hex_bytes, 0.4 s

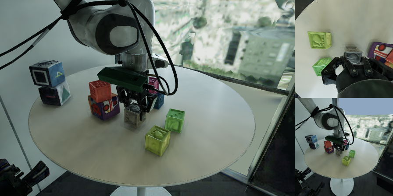R -28 343 492, -2 100 -1, -87 -1 50, 50. Camera 386, 2 49 87, 100 -4 0

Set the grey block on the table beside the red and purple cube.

7FD8007EE7F57FF7F7E36
